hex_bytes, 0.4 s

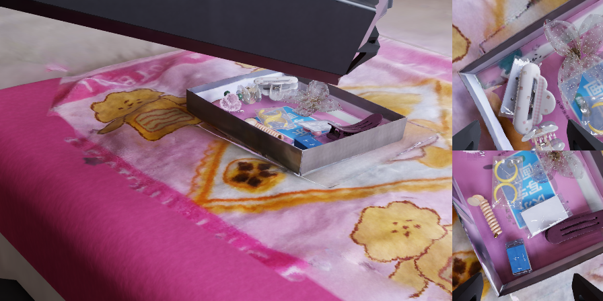R 147 337 950, -11 90 43, 98 3 20, 69. L 75 387 1174, 43 89 15, 13 10 -99, 69. Camera 491, 0 45 89, 100 0 0

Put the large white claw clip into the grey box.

7FA8047FE8008008004CC73D8DE5D074B7EF7E24DC
